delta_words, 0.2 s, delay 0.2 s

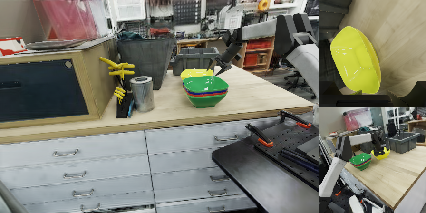R 278 278 880, -38 82 43, 56 58 -60, 53. Camera 387, -4 47 88, 100 8 0

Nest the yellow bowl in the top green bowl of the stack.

R left 8 down 38 away 2 tipnear 1 tipright 1 open 1
